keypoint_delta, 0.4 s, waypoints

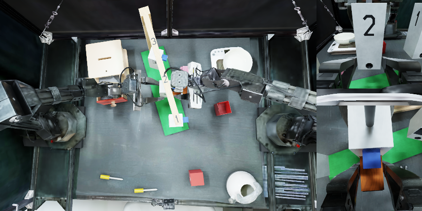R 32 690 135, -63 78 1, 3 1 100, 36. L -26 710 136, 99 16 -1, -1 0 -100, 42. Camera 851, -5 99 11, 100 5 0

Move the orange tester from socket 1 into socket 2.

R501500500501501508500501491 L500500500500500511500500489
